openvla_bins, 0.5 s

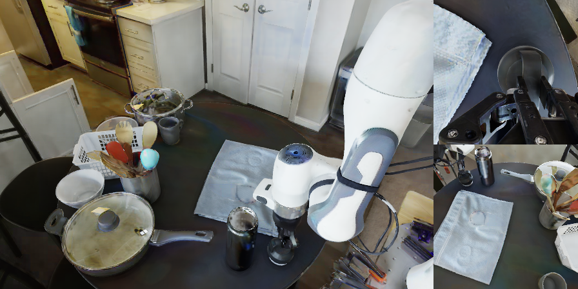R 193 278 817, 9 75 65, 19 63 -75, 20. Camera 832, -1 -76 -65

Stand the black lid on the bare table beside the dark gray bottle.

128 129 128 128 128 128 0
